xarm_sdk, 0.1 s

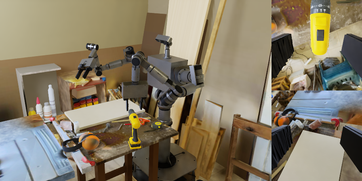R 555 -279 311, 66 39 -63, 33 -92 -23, 72. L 490 356 273, -7 -18 -98, -93 37 0, 72. Camera 1237 1479 870, -53 -78 -34, -83 56 0
right.set_servo_cartesian([554.7, -279.0, 310.7, -160.1, -47.6, 4.6])
right.set_gripper_position(846)
left.set_servo_cartesian([490.3, 356.1, 272.8, -179.9, -11.3, -112.0])
left.set_gripper_position(850)

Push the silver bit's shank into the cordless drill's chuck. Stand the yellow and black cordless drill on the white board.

right.set_servo_cartesian([563.6, -188.3, 231.2, -163.8, -44.2, 10.7])
left.set_servo_cartesian([490.1, 356.2, 272.7, -179.9, -11.3, -112.1])
